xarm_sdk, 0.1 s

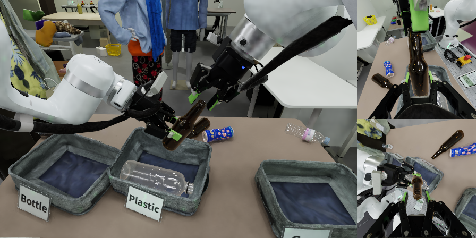R 429 -59 304, 9 49 -87, 22 -86 -46, 57. L 437 -5 200, -16 -85 -50, -98 18 0, 54. Camera -46 7 580, 82 -1 -57, 0 -100 2
right.set_servo_cartesian([428.9, -59.1, 303.7, -151.8, -10.9, 8.8])
right.set_gripper_position(548)
left.set_servo_cartesian([437.5, -5.1, 199.8, 179.8, -60.0, -100.4])
left.set_gripper_position(525)

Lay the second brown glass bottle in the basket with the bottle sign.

right.set_servo_cartesian([438.9, -85.0, 317.2, -153.5, -7.2, 3.5])
right.set_gripper_position(572)
left.set_servo_cartesian([437.2, -3.4, 201.8, 179.9, -59.9, -100.3])
left.set_gripper_position(142)
